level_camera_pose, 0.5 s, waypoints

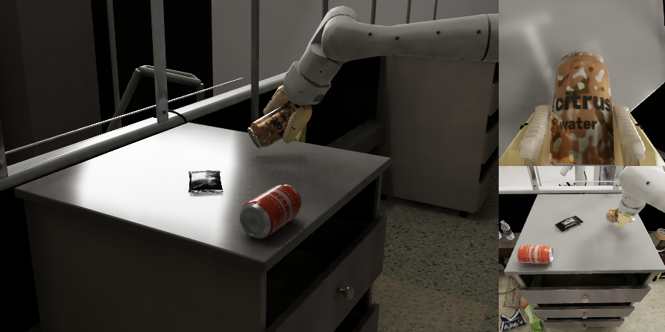R 65 372 1321, -47 82 33, -51 -56 65, 66. Camera 448, 0 34 94, 100 0 0
R516593580453582533449444565066

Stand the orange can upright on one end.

R513590571464577552416448519060
